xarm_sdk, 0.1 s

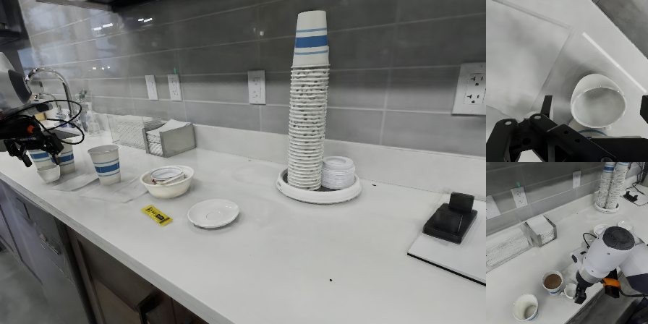R 397 441 65, 18 14 -97, -66 75 -1, 88. Camera 133 -581 337, 75 57 -34, 59 -80 -5
arm.set_servo_cartesian([397.5, 441.4, 65.5, -179.3, 13.1, -138.9])
arm.set_gripper_position(850)

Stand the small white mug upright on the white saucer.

arm.set_servo_cartesian([404.8, 453.9, 70.2, -180.0, 14.0, -136.9])
arm.set_gripper_position(847)
